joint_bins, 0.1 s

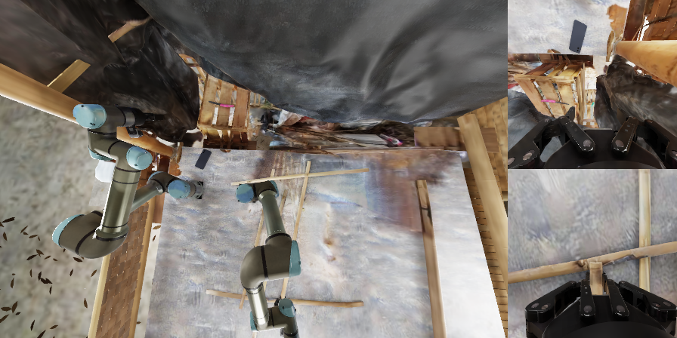R joints -78 -50 80 -121 -90 -156, -671 -494 42, -3 0 -100, 19 98 0, 27. L joints 72 -127 111 -103 -82 -16, 374 271 420, 48 0 -88, -1 100 0, 88. Camera 21 -292 1103, 15 4 -99, 6 -100 -3

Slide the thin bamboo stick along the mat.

126 134 117 133 128 126 0 128 128 128 128 128 128 255
